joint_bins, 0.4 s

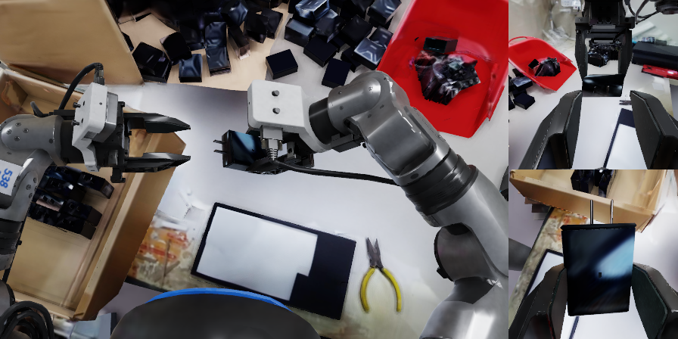R joints -76 -44 41 5 36 42 67, 296 2 238, -8 74 -67, 100 7 -4, 42. L joints -44 65 -19 5 -60 17 -67, 288 86 275, 9 -99 -13, -99 -10 5, 36. Camera 91 -8 753, 33 1 -94, 4 -100 0

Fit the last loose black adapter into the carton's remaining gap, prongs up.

127 129 128 128 128 129 127 0 128 128 128 128 128 128 128 112
